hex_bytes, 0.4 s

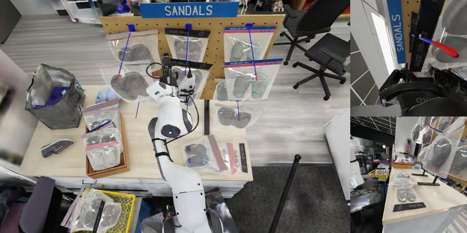R -79 651 648, -6 1 100, -6 100 -1, 65. Camera 1447, -6 87 49, 100 6 0

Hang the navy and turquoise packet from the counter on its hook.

7B2803590800800800412
